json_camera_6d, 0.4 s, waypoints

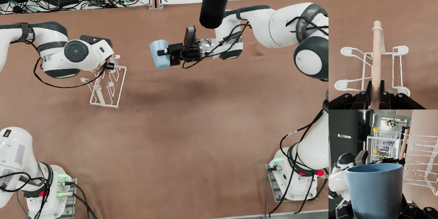R -25 -215 1052, -98 17 -10, -5 29 95, 72. L -273 -189 1121, -1 -4 100, 99 15 1, 16. Camera 1153, -1 -39 -92
{"right": {"position": [-0.025, -0.215, 1.052], "rotation": [-0.190, -0.941, 0.279, -0.051, 0.294, 0.955], "gripper": 0.072}, "left": {"position": [-0.273, -0.189, 1.121], "rotation": [0.153, -0.988, -0.037, 0.988, 0.153, 0.013], "gripper": 0.016}}

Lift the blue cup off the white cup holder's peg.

{"right": {"position": [-0.055, -0.213, 1.058], "rotation": [-0.170, -0.977, -0.126, -0.143, -0.101, 0.984], "gripper": 0.032}, "left": {"position": [-0.269, -0.196, 1.128], "rotation": [0.149, -0.987, -0.062, 0.987, 0.152, -0.046], "gripper": 0.000}}
